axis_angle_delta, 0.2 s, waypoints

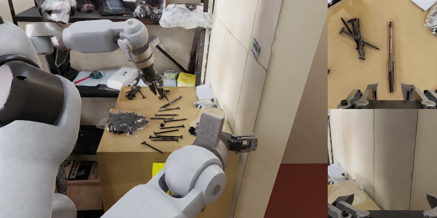R 425 -334 198, 93 28 -24, 28 -96 -1, 102. L 611 117 73, 43 2 -90, 6 -100 1, 34. Camera -141 -630 595, 63 60 -49, 69 -72 1

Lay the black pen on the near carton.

left position: 0.4 -0.6 -0.5; rotation: -0.37 0.85 0.39 0.9; gripper: 3.4
